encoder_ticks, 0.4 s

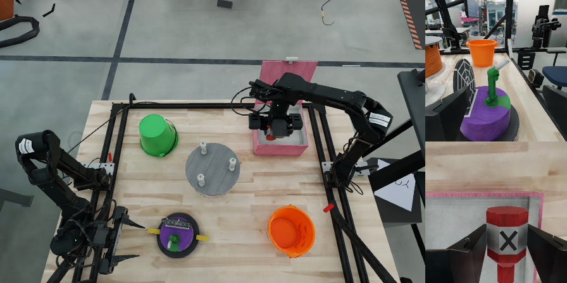R joints -35 100 81 -76 -7 -124, 157 -206 141, -14 0 -99, 3 100 0, 36. L joints -78 86 16 53 -72 -16, -220 246 157, -10 -99 -9, -99 10 0, 74. Camera -254 5 919, 44 1 -90, -1 -100 -2
1652,3188,2975,1178,1971,636,36,1159,3021,2230,2652,1226,1870,74

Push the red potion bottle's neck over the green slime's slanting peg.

1671,3180,2983,1179,1983,660,0,1159,3021,2230,2652,1226,1870,75
